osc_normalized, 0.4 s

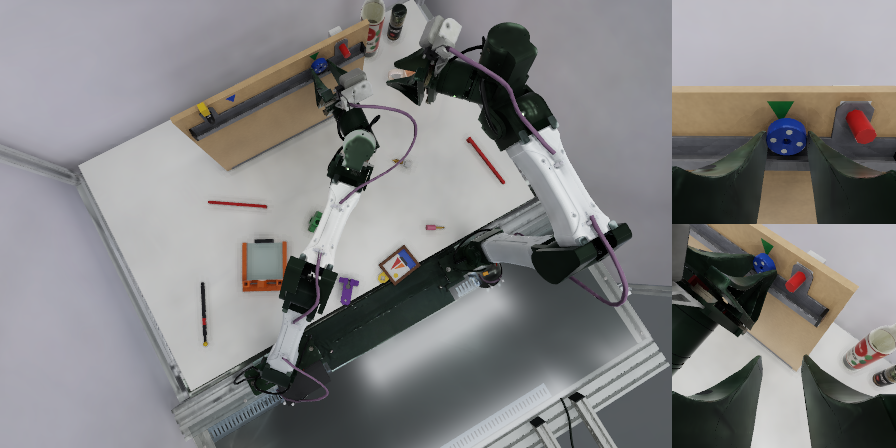R 428 -227 346, 78 58 -23, 61 -78 14, 32. L 526 -117 309, 95 0 30, -1 -100 1, 33. Camera 166 55 958, 10 -6 -99, -49 -87 1

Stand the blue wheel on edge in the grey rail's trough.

[0.000, 0.000, 0.000, 0.000, 0.000, 0.000, 0.25, 0.001, 0.003, -0.003, 0.000, 0.000, 0.000, 1.00]
